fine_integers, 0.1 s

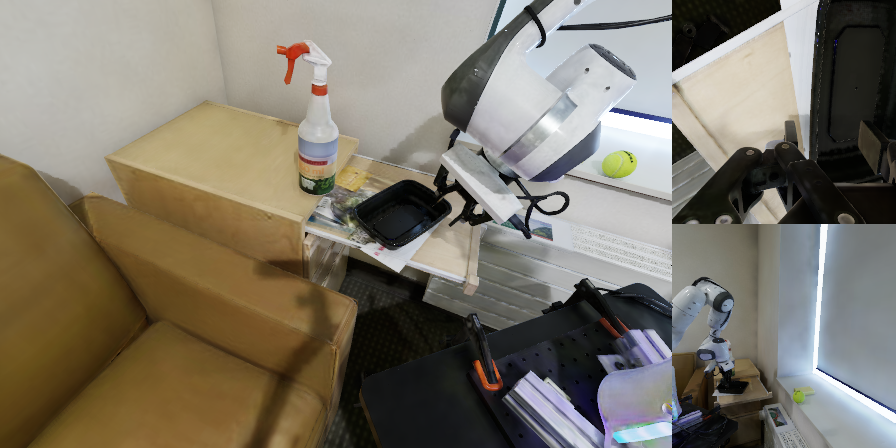R 422 23 57, 32 13 -94, 87 36 35, 50. Camera 36 425 482, 67 -28 -69, -33 -94 7
42172,2299,5741,16157,24206,4356,4994

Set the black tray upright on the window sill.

43651,3323,595,16385,24251,4232,5028
